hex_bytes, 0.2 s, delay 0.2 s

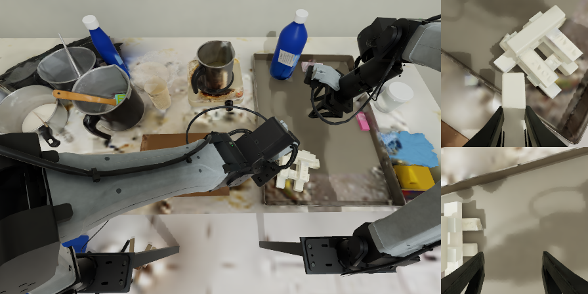R 269 455 340, -40 91 11, 28 1 96, 58. L 123 492 188, 47 82 32, 56 0 -83, 21. Camera 599, 0 91 42, 100 0 0

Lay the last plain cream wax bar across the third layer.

7FF8067FD8008008006788878318F55B582AAD4FFF
